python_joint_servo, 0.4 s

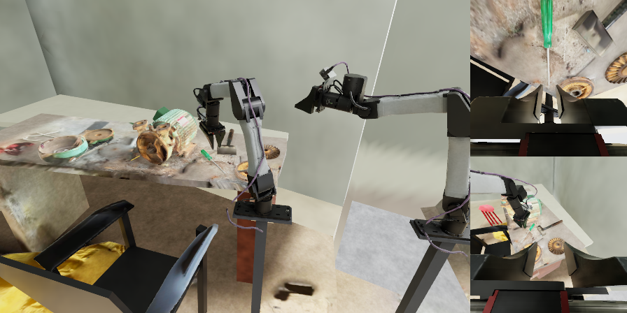R joints 59 105 87 19 0 0, 300 191 317, 51 86 1, 86 -51 -1, 60. L joints 40 110 95 -65 1 0, 282 548 109, 13 10 -99, 65 -76 1, 29. Camera -756 289 655, 86 14 -49, 16 -99 0
right.servo_j([1.034, 1.834, 1.520, 0.324, 0.000, 0.002])
right.gripper.move(0.060)
left.servo_j([0.705, 1.922, 1.658, -1.138, 0.010, 0.003])
left.gripper.move(0.029)

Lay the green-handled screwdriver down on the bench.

finish()
